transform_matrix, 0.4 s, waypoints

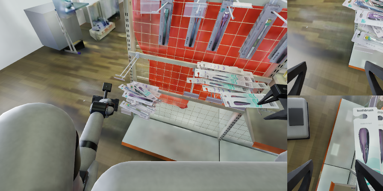R 400 -401 874, 18 50 -85, 98 -7 17, 62. L 598 272 695, 75 12 -66, -3 -98 -21, 89. Base. Camera 62 60 1305, 69 0 -72, 1 -100 0
right matrix: -0.020 0.983 0.180 0.400 0.864 -0.073 0.499 -0.401 0.504 0.166 -0.848 0.874; gripper: 0.062
left matrix: 0.665 -0.028 0.746 0.598 -0.173 -0.978 0.118 0.272 0.726 -0.208 -0.655 0.695; gripper: 0.089
base: 0.000 0.000 0.000

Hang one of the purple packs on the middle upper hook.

right matrix: -0.020 0.983 0.180 0.400 0.864 -0.073 0.498 -0.401 0.503 0.166 -0.848 0.874; gripper: 0.063
left matrix: 0.665 -0.028 0.746 0.598 -0.173 -0.978 0.117 0.272 0.726 -0.207 -0.656 0.695
base: 0.020 -0.003 0.015
